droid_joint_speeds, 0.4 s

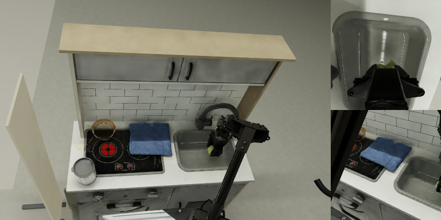R joints -24 36 15 1 39 60, 310 -131 16, 0 1 -100, -100 -9 0, 36. Camera -198 252 887, 61 -20 -76, -12 -98 15

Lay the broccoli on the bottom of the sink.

[-0.01, 0.23, -0.03, 0.00, -0.19, -0.01, 1.00]
